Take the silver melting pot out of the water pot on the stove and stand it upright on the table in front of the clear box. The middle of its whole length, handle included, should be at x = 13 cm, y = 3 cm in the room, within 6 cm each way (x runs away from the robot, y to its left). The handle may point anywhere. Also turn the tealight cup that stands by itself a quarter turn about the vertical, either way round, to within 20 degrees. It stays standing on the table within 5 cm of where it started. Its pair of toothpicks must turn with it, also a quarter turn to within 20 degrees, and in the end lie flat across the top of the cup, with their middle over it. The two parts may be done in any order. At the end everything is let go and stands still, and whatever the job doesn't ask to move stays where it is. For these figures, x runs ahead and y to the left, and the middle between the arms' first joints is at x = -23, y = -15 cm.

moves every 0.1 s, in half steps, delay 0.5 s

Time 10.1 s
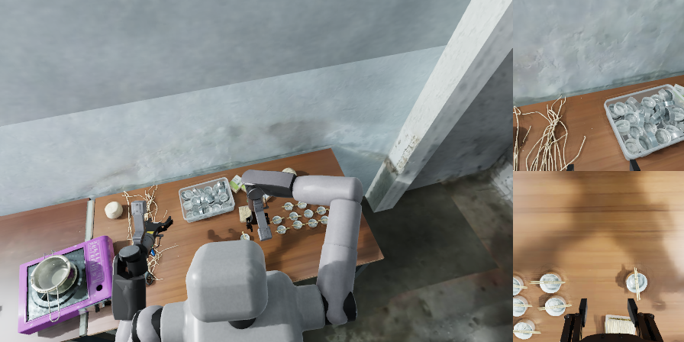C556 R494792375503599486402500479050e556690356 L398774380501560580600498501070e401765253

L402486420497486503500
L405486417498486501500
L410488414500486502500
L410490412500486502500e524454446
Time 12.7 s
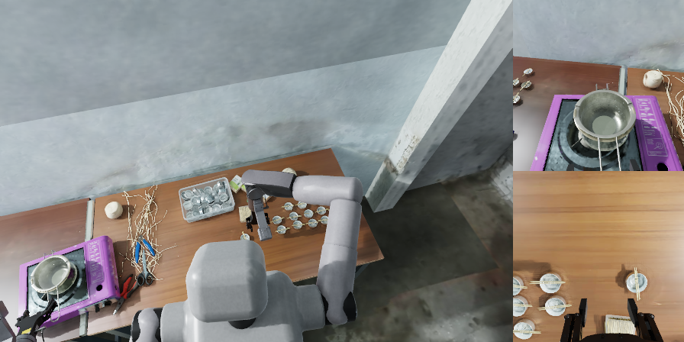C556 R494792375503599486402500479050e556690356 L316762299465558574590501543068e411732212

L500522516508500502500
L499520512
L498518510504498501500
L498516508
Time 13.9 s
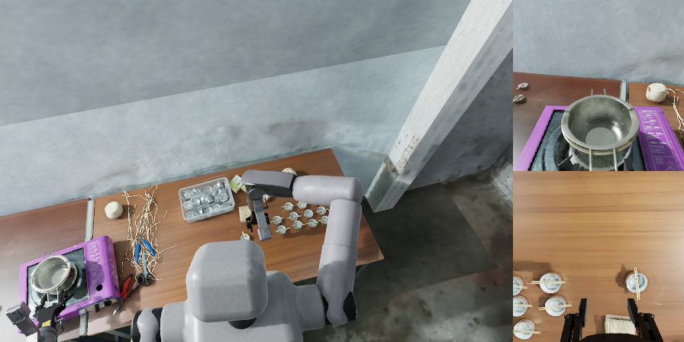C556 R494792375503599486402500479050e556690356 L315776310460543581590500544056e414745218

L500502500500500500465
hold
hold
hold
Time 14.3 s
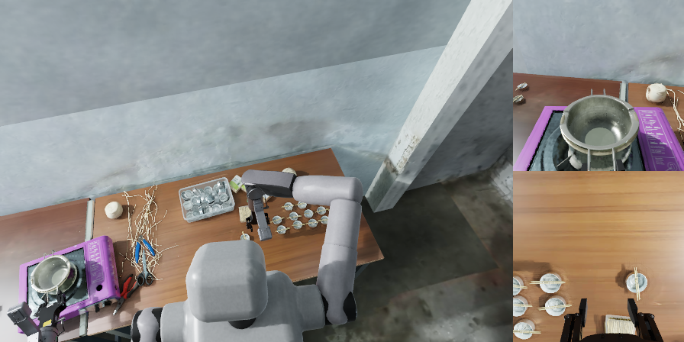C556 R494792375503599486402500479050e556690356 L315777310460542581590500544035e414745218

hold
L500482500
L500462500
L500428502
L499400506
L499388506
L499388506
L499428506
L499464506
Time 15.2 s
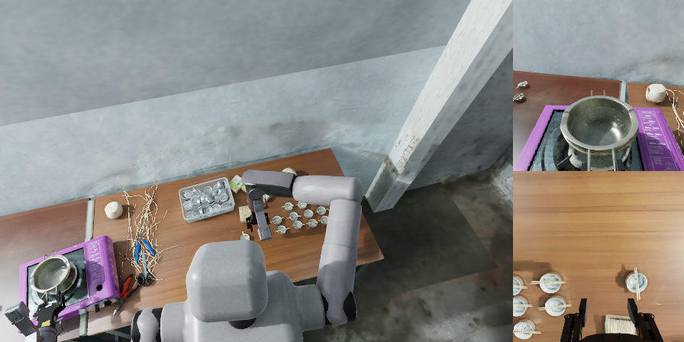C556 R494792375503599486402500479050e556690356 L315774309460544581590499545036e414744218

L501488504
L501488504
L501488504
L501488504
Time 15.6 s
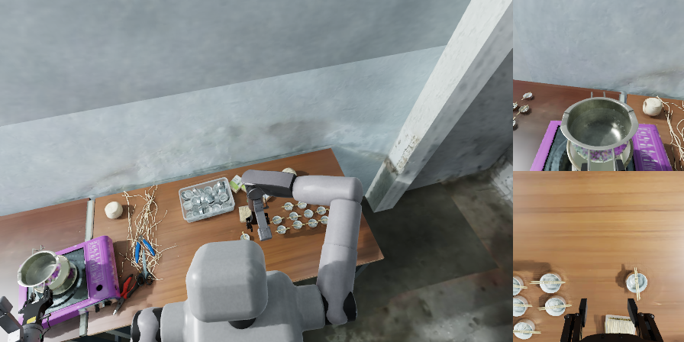C556 R494792375503599486402500479050e556690356 L315757309460544581589499545035e412740216

L499490504
L499492504
L500496502
hold
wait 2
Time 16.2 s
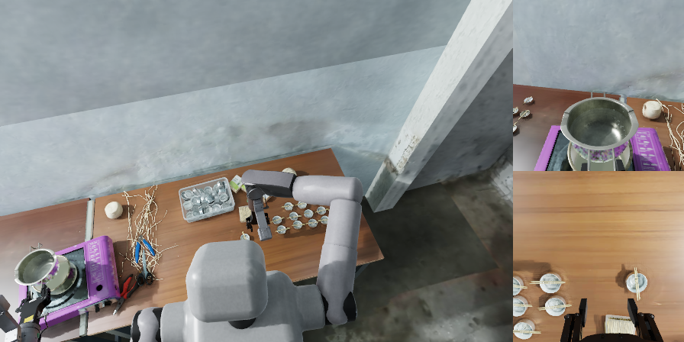C556 R494792375503599486402500479050e556690356 L315754310460543581590500544035e412740216

L518500509500506500490
L537500515500512500490
L558502523500518498490
L569504527500520498490
L586504536500524500490
L595506540500528500490
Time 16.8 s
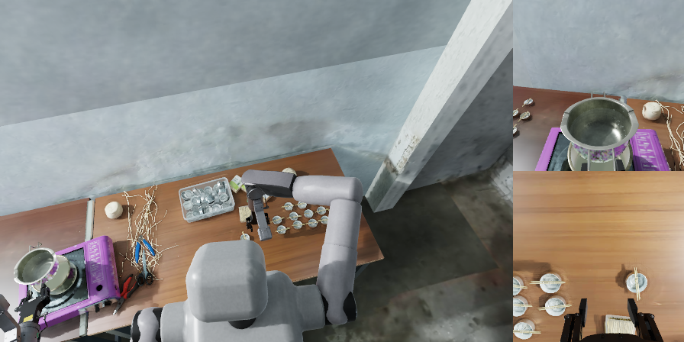C556 R494792375503599486402500479050e556690356 L316754310461542582590500543035e412740215

L605508542500532498490
L607510543500534498490
L609518543500532498490
L609524543500532498490
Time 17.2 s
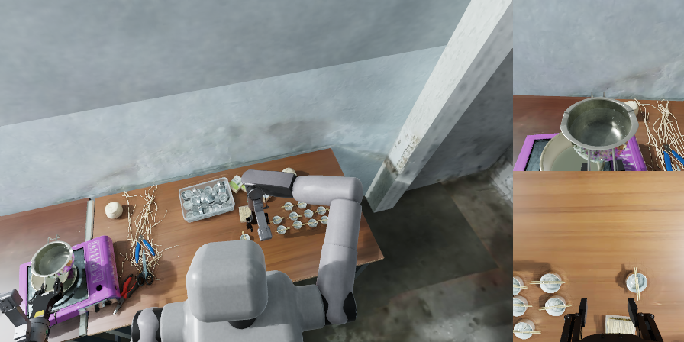C556 R494792375503599486402500479050e556690356 L328753316472542586595500531035e414738214

L609532543500532498490
L606536545502530499490
L606544545500530498490
L604548544500530498490
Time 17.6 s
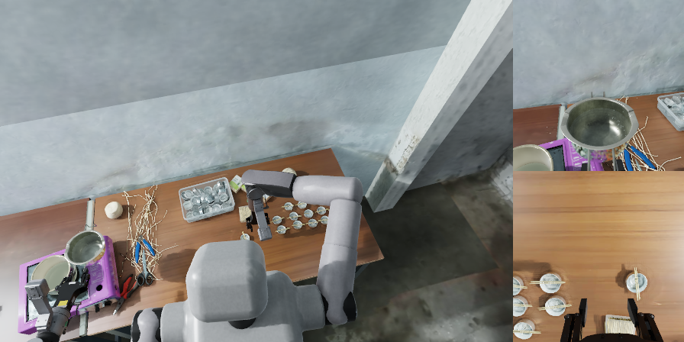C556 R494792375503599486402500479050e556690356 L349754325493541591600500508035e416737212

L605552542500528498490e490520514
L603554542503528497490e487524518
L603552544503528497490
L601556543501526496490
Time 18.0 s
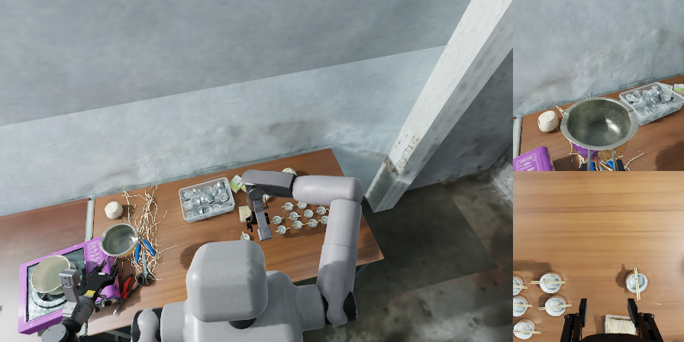C556 R494792375503599486402500479050e556690356 L370760333512541591599500486035e416737212

L599556543501526496490
L601556541501528496490
L597554540502526499490
L595554540502526499490
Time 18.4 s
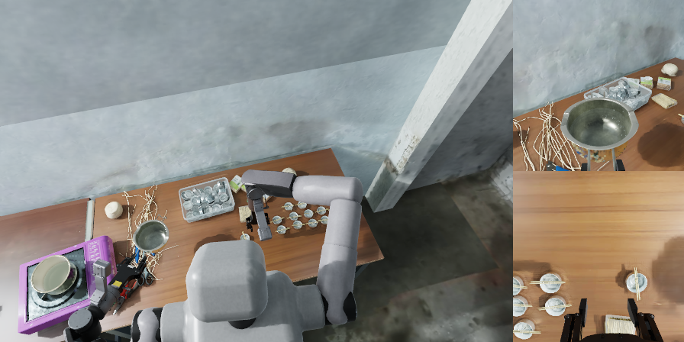C556 R494792375503599486402500479050e556690356 L390771342530540586594501467035e414740215

L576558533500520498490
L559564527500516498490
L535562517500508498490
L520556509
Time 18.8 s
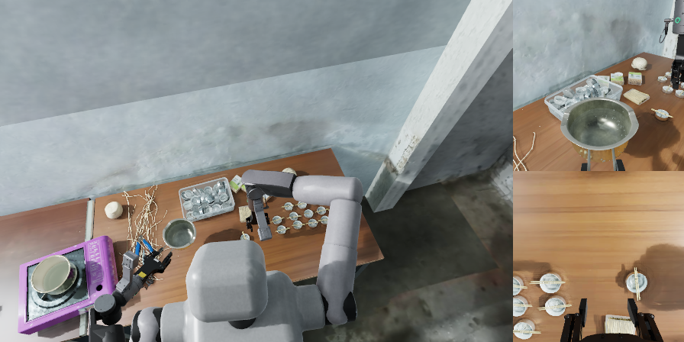C556 R494792375503599486402500479050e556690356 L410782350546539579586501449035e407745221

L507542504
L506530501
L503518503
L503512503
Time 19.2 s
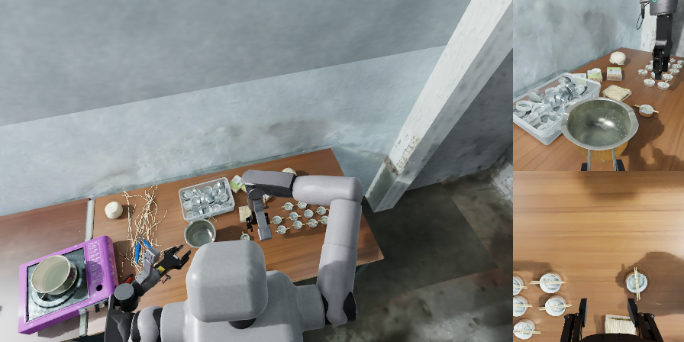C556 R494792375503599486402500479050e556690356 L423794355556539573579501438035e403751228

L503506503
L504504501
L504504499
L504504499
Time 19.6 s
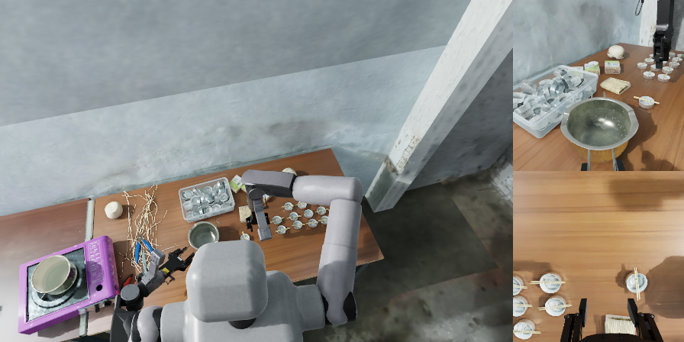C556 R494792375503599486402500479050e556690356 L424802356557539573578501438035e404753231

L502504499
L502504499
hold
hold
hold
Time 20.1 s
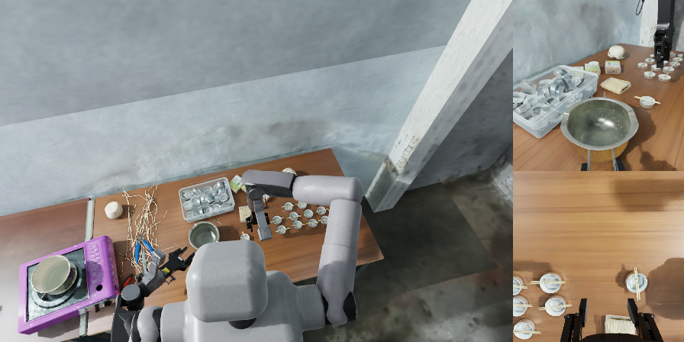C556 R494792375503599486402500479050e556690356 L424802356557538573579501438035e404754231

hold
L500502500498502500521
L500502500498502500521
L498502500500502500519
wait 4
L497476495
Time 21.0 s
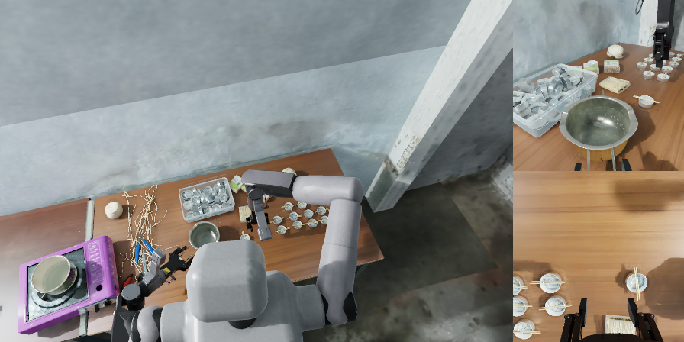C556 R494792375503599486402500479050e556690356 L425803356558538572578500438053e404754232

L492452490
L482430479
L473422467
L472434464
L473448467
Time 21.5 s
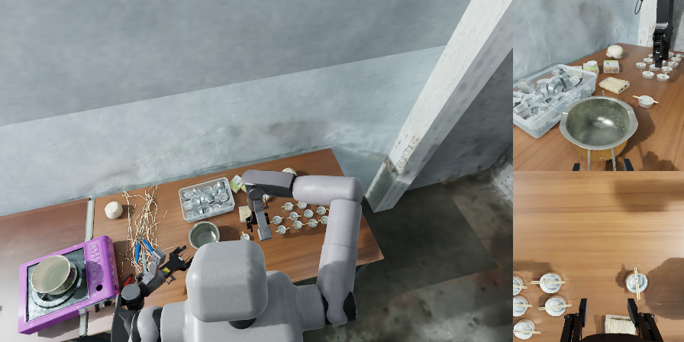C556 R494792375503599486402500479050e556690356 L425802356558538572578500437055e403753231

L486472482
L495492495
hold
hold
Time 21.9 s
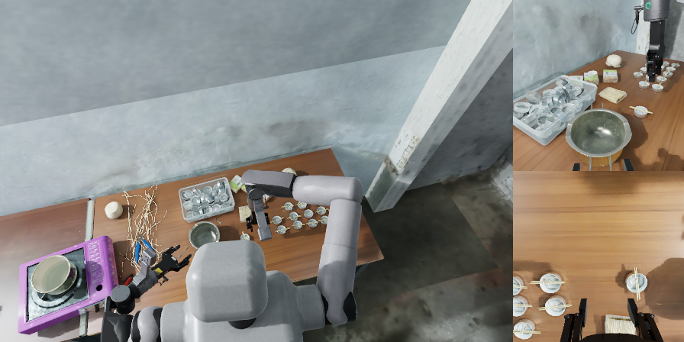C556 R494792375503599486402500479050e556690356 L422791352558538572578500437055e402749227

hold
hold
hold
hold
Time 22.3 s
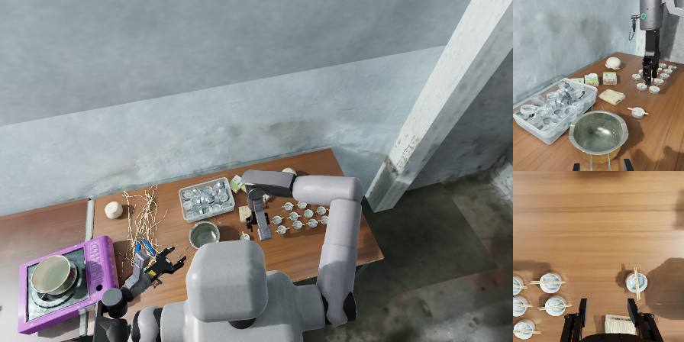C556 R494792375503599486402500479050e556690356 L419784348558538572578500437055e403745223

hold
hold
hold
hold
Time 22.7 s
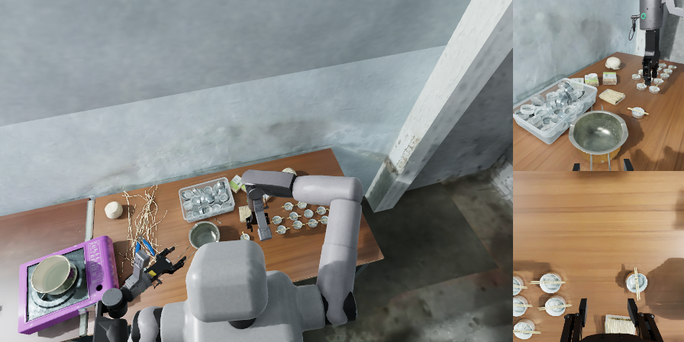C556 R494792375503599486402500479050e556690356 L419784348558538572578500437055e403745223

hold
hold
hold
hold
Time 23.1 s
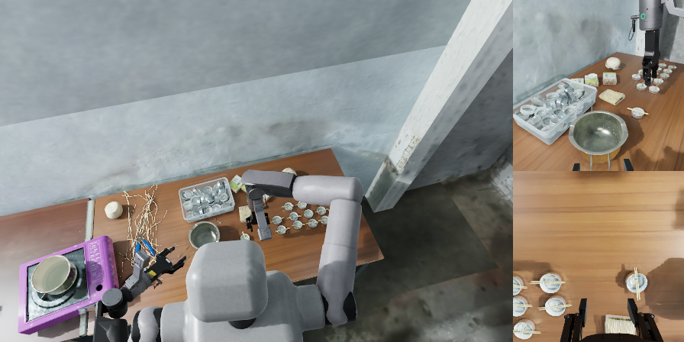C556 R494792375503599486402500479050e556690356 L419784348558538572578500437055e403745223

done
